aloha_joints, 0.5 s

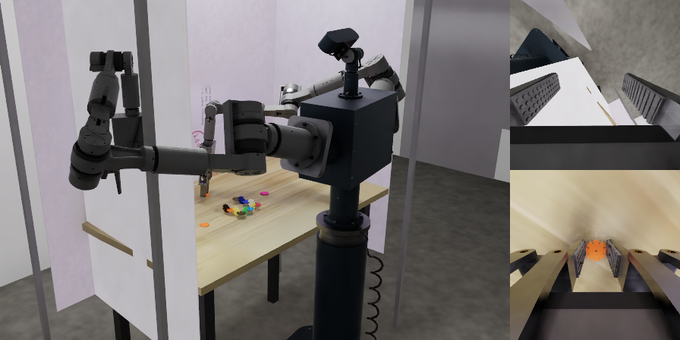R joints -24 90 68 -36 38 84 -1, 611 -127 20, 10 5 -99, 48 -88 0, 29. L joints 21 13 -56 -106 70 -111 -8, 278 505 311, 1 0 -100, 66 75 0, 81. Camera -717 1386 840, 55 -76 -34, -81 -58 0
[0.364, 0.234, -0.972, -1.843, 1.221, -1.941, -0.137, 1.00, -0.424, 1.568, 1.179, -0.635, 0.657, 1.474, -0.012, 0.36]

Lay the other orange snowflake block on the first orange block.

[0.364, 0.234, -0.972, -1.843, 1.221, -1.941, -0.137, 1.00, -0.424, 1.643, 1.115, -0.858, 0.654, 1.614, 0.217, 0.33]
